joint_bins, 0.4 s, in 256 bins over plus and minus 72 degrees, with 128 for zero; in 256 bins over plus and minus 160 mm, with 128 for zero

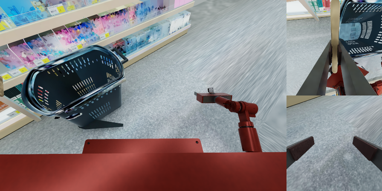R joints 112 -77 -86 -77 16 53 -8, 600 -412 191, 73 -1 -68, 0 -100 2, 94. L joints -80 26 70 -97 -120 87 -49, 424 583 559, 12 -11 -99, 55 -82 15, 8. Torso joints 121. Base. Camera 114 -1 882, 56 0 -83, -1 -100 0

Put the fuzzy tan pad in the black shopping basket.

128 128 128 128 128 128 128 255 137 143 122 142 115 131 131 16 128 128 128 128
